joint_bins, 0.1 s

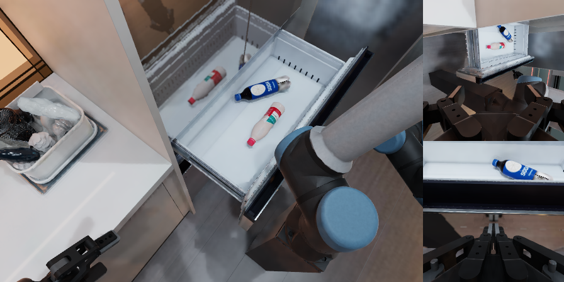R joints -302 -60 145 -147 -53 -131, 110 -608 219, 70 0 -71, 1 -100 0, 1. L joints -203 -115 137 -134 -136 -30, 301 74 580, -4 -76 -65, -3 -65 76, 85. Camera 146 -20 1057, 28 -33 -90, -78 -62 -2

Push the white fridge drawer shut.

139 131 129 116 132 140 0 128 128 128 128 128 128 255
